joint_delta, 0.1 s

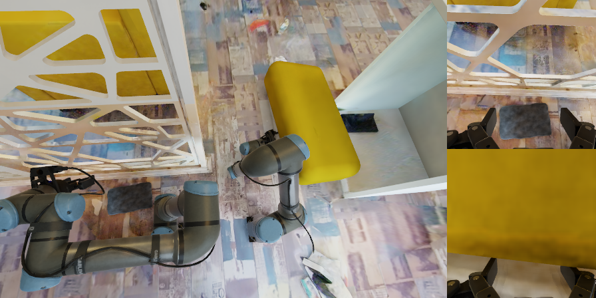R joints -71 -128 -130 -15 18 97, 535 -476 34, 27 -92 -29, -96 -28 -4, 87. L joints -1 -61 -102 -106 62 86, 267 517 427, 50 -1 -87, 3 -100 3, 87. Camera 71 -1 1217, 33 -6 -94, -9 -100 4

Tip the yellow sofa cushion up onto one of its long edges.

R501510505449498520501 L500500500500500500501
